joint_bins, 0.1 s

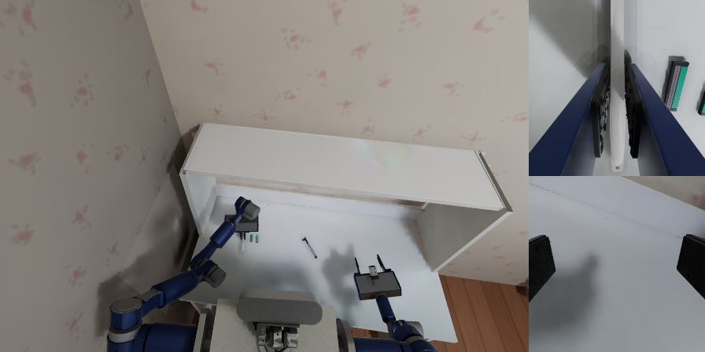R joints -139 69 120 -144 34 33 -14, 385 -406 131, 92 -1 -38, 10 -96 27, 86. L joints -131 -115 112 -47 3 95 -37, 517 153 17, 0 1 -100, 7 -100 -1, 10. Camera -78 27 1240, 63 3 -78, 6 -100 1

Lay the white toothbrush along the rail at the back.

128 128 128 128 128 128 128 255 127 128 126 125 131 129 118 0
